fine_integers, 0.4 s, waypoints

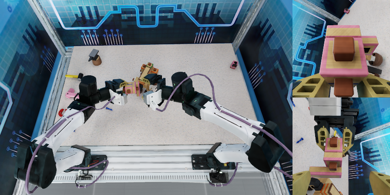R 254 18 268, 37 89 -28, 53 4 85, 75. L 295 100 223, 50 -82 -28, -55 -5 -83, 31. Camera -165 -2 933, 49 1 -87, -1 -100 -2
25422,1773,26804,-10620,-22264,-18485,7529,29458,10013,22250,-12692,21564,-18779,3100

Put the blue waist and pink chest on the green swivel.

25427,1824,26944,-10541,-22129,-18650,7560,29250,9447,23961,-12099,21540,-19141,1786
